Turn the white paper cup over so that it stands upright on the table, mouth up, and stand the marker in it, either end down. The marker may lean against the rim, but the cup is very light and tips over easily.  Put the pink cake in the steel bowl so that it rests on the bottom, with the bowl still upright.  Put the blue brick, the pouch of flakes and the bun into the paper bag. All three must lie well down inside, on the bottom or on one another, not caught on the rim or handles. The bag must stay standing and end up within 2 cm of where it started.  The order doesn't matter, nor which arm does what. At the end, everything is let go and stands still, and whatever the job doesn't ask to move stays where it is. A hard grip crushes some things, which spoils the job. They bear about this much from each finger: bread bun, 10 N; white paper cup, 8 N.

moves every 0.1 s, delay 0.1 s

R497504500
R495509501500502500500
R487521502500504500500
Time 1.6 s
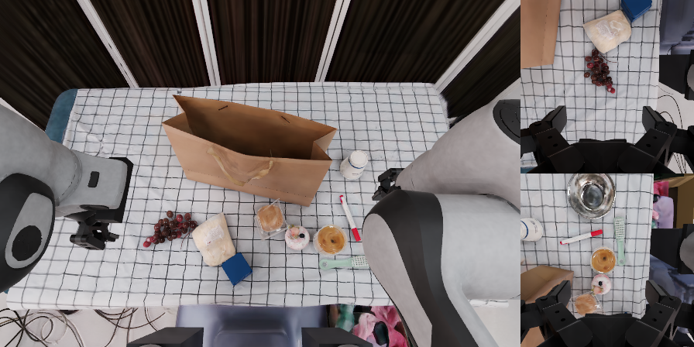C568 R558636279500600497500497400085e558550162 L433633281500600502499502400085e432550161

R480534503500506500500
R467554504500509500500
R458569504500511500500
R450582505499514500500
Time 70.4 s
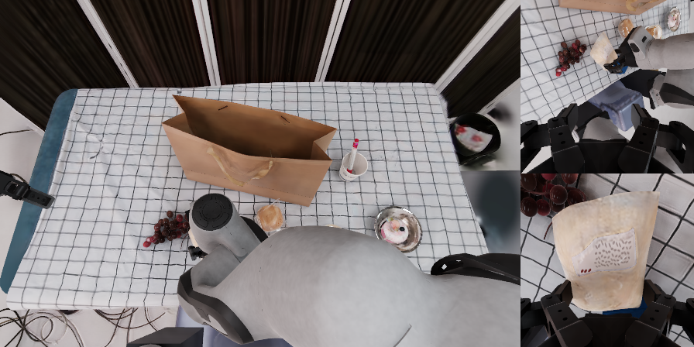C568 R471700273490599495590512542078e536552230 L408616282554582481578443474061e429542192

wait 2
R502497501
R503494501
R505484503
R507475505
R510460507503497502490
R514448508506495504490
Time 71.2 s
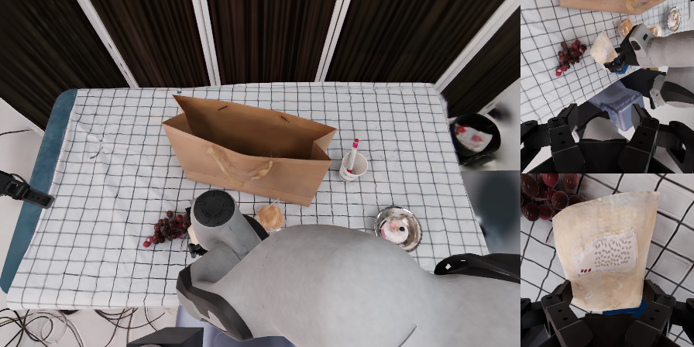C568 R471697275487599494589514543078e537550227 L408616282554582481578443474061e429542192

R519438508511491508490
R524433506514488510490
R528436502518485511490
R528441500520484513490
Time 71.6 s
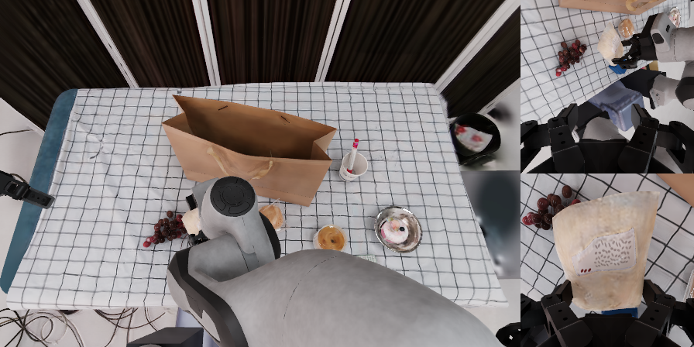C568 R472681281474597502582521554078e543546214 L408616282554582481578443474061e429542192

R525446499522483514490 L506500501
R522451499522483515490 L512501502500501499500
R519453499522483516490 L530502504500503498500
R516455500521482517490 L547504507499504497500
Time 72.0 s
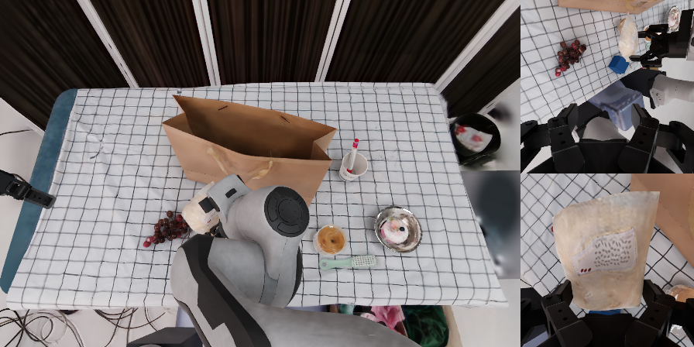C568 R478666284454587517565519574078e551543198 L412617282553582479577443472061e430542191

R514453500521481519490 L569505511499505496500
R512451500521481520490 L586505515499504495500
R509454497518482519490 L596505516498504494500
R506457495515484518490 L599505516498504494500
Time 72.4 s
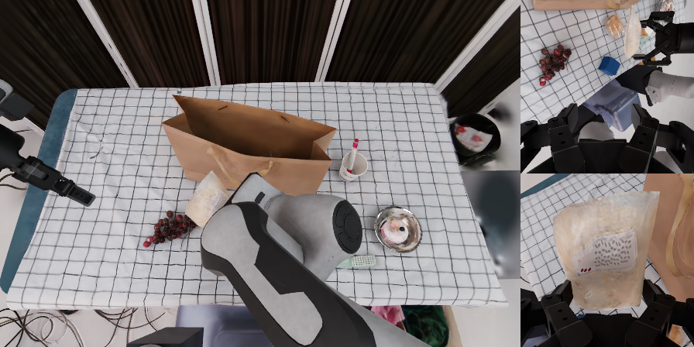C568 R482656287439575524549513586078e557542192 L431619285553581474573441466061e431542191

R503466491511488514490 L593509512497503494500
R501474489507491511490 L586512510497502494500
R499483488504495507490 L570519504497500494500
R498488488502497505490 L558525501497499494500
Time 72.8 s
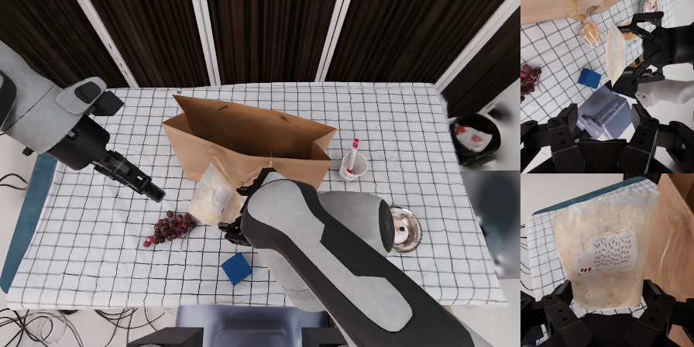C568 R483649289430567524540508591078e562543188 L457622287552580470569440460061e433542191

R498490488501498504490 L543529497497497495500
R498491488500498504490 L535530495497496495500
R498491488500498504490 L528525496497495496500
R498491488500498504490 L524519497497495496500
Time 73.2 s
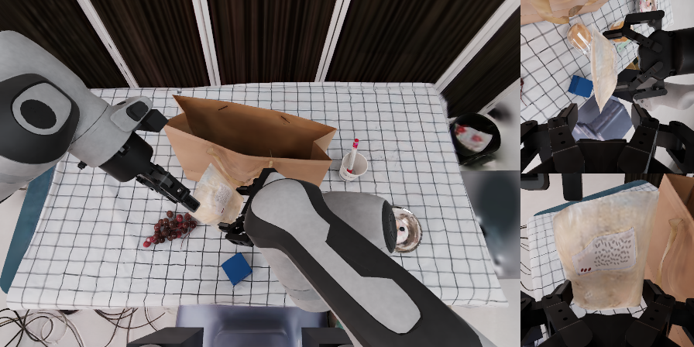C568 R483649288429566524539508592078e563543187 L467631285552579469568439459061e434542191

R499492490500499504490 L519511500497496496500
R500493492 L516506502498496496500
R501496495 L513501504498496496500
R500498498 L512499505498496496500
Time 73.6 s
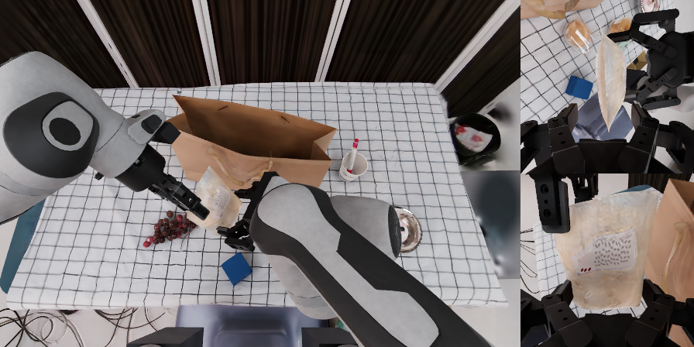C568 R483647285427564524538509592078e565544185 L469635283552579468568439460061e434542191

L511498505498496496500
R499502502 L511498505498496496500
R499503502 L511498505498496496500
R499503502 L509499505498496497500
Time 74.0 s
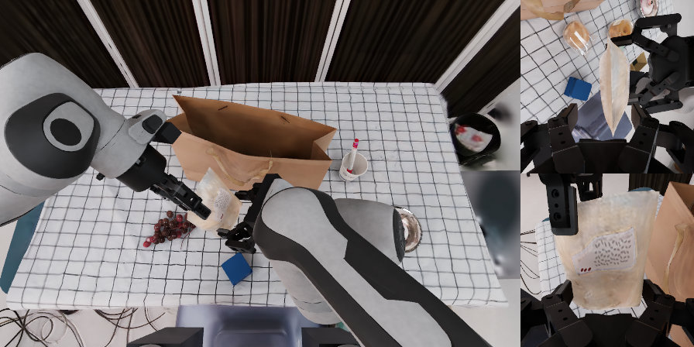C568 R483646285426563524538509592078e566544183 L471635284554578469568438461061e434542191

R499503502 L506500504498497498500
R499503502 L503501503
R499503502 L502502502
R499503502 L501501502
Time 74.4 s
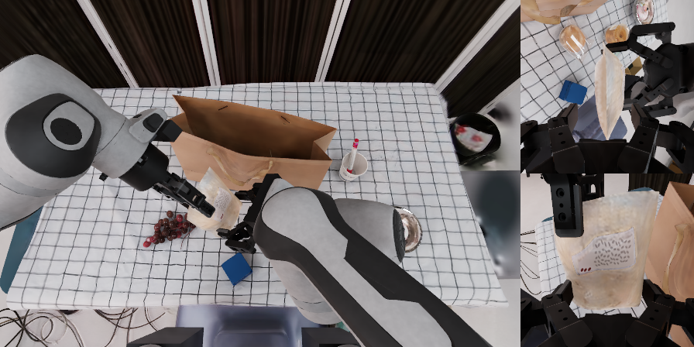C568 R483646285426563524538509592077e566544183 L472635284556577470567436463061e434542192

R499503502
R499503502
R499502502 L500498501
R499501503 L500498501
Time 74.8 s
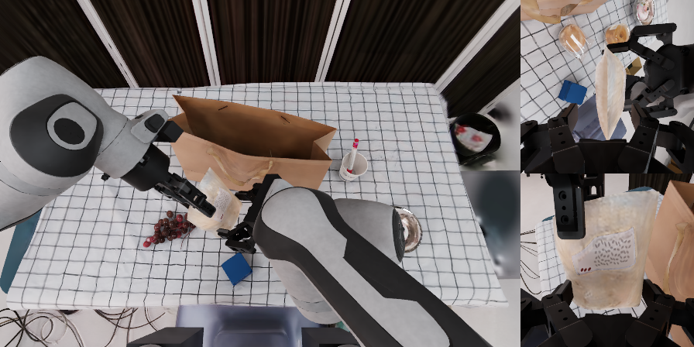C568 R483647285426564523538510592077e566544184 L472635284557577469567436464061e434542192

R499500503 L500498501
R499499503 L500498501
R499498502
hold
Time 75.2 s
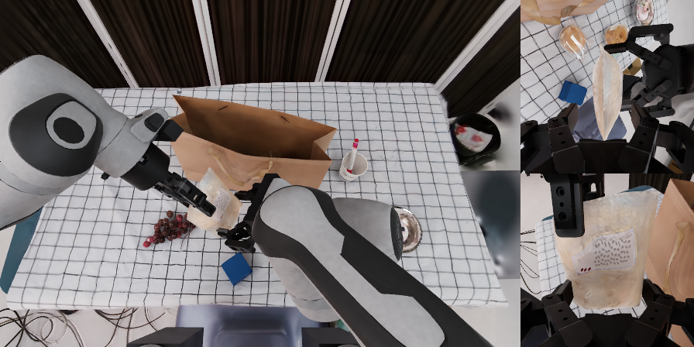C568 R483647285426564523538510592077e565544184 L472635285556577470567436464061e434542192

hold
hold
hold
hold
L499500499500500500460
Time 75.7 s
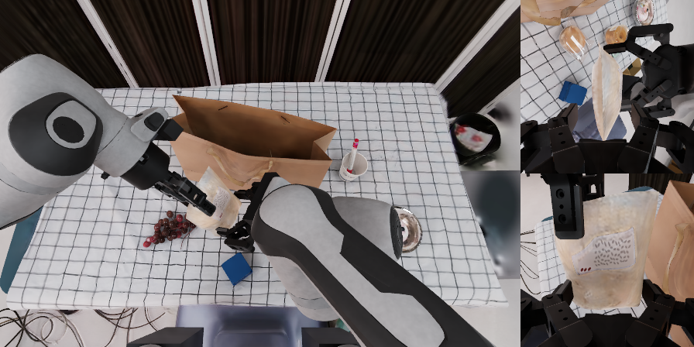C568 R482647286426564523538510592077e565544185 L472635285556577470567436464061e434542192

L499500499500500500460
L499500499500500500460
L499500499500500500460
L499500500500500500470
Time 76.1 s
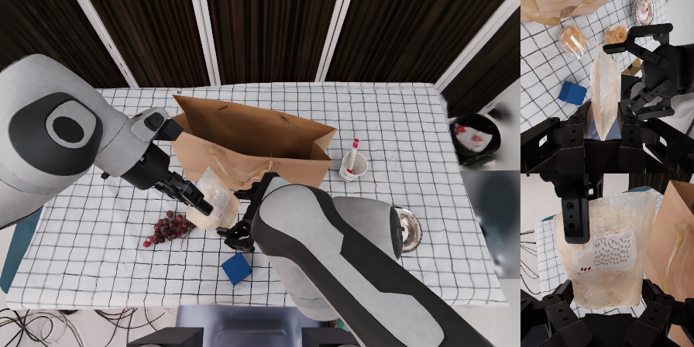C568 R483647286427564524538510592074e565544185 L472635285557577470568436464021e434542192

R500500499500499500486 L500500498500501500479
R500500499500499500486 L500500498500501500479
R500500499500499500486 L500500498500501500479
hold
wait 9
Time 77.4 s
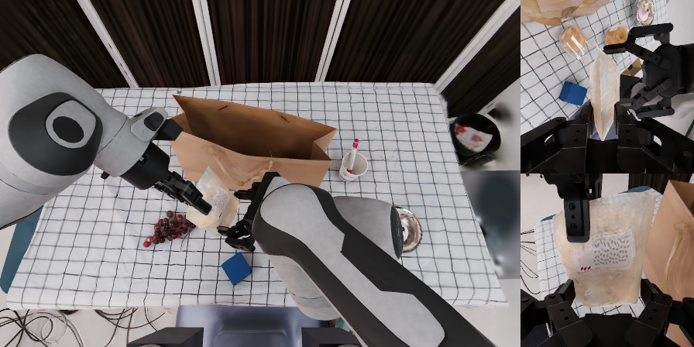C568 R483647286427564524538509592074e565544185 L472635285557577470568436464020e434542192

R500500499500500500514
R499500499500500500512
R499500499500500500512
R500500500500501499505
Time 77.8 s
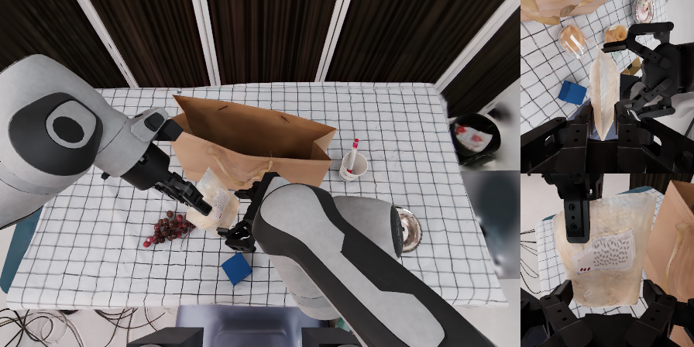C568 R482647285426563522536510593085e565544185 L473635284557576469567435464020e434542192

R502500501 L498500502
R502500501 L497500502
R502500501 L497500502
R502500501 L497500502
R502500501 L497500502
L497500502
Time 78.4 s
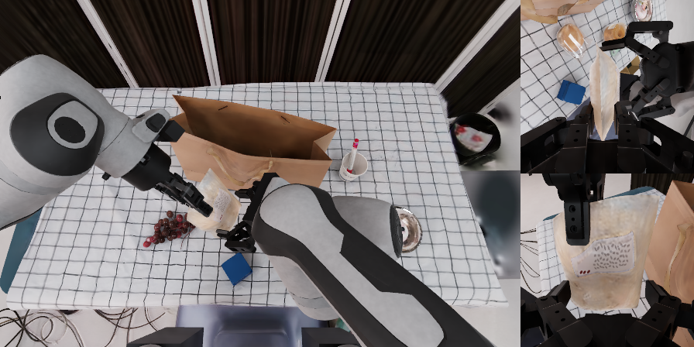C568 R482647285427564523537509593085e565544185 L473635284556576468567435463020e434542192

L497500502
L497500502
L497500502
R502497499 L498500501
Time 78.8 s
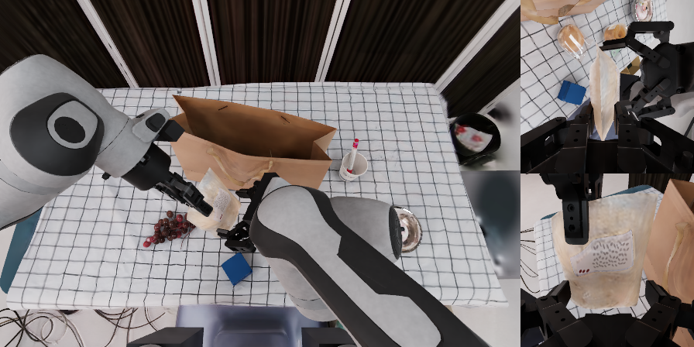C568 R483647286427564524538509592085e565544184 L473635284556576469567436463020e434542192

R504496498 L498500501
R509491496
R514488494
R519490488498502498500 L499498501
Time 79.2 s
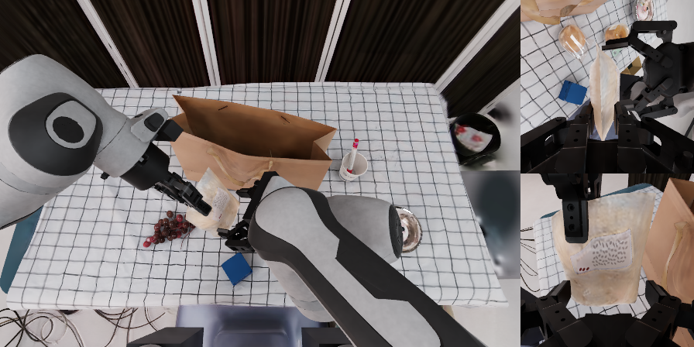C568 R483646286428566523538509592085e566544183 L472635284556577469567436463020e434542192

R522494483496504496500 L498496502
R521506475492508490500 L496490508500499501490
R518517469490511486500 L495485513500498501490
R511535464487514479500 L495479524501496503490
